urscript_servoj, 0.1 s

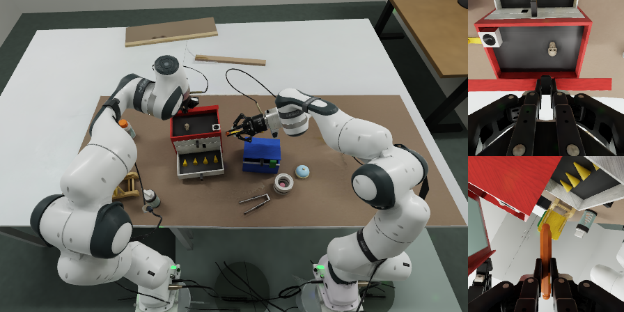R joints -13 19 39 -112 76 120 28, 510 73 226, -16 94 -30, -83 -29 -48, 12. L joints -29 -11 9 -114 12 121 151, 566 255 319, 34 4 -94, -12 99 0, 13. Camera -143 49 1130, 51 0 -86, 0 -100 -1
servoj([-0.2261, 0.3279, 0.6761, -1.9487, 1.3233, 2.1023, 0.4837]) # right
rq_move(219) # right
servoj([-0.5026, -0.1997, 0.1572, -1.9921, 0.2138, 2.1171, 2.6375]) # left
rq_move(216) # left

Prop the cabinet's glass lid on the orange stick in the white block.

servoj([-0.1623, 0.3899, 0.6810, -1.8525, 1.4213, 2.2500, 0.7576]) # right
rq_move(255) # right
rq_move(254) # left
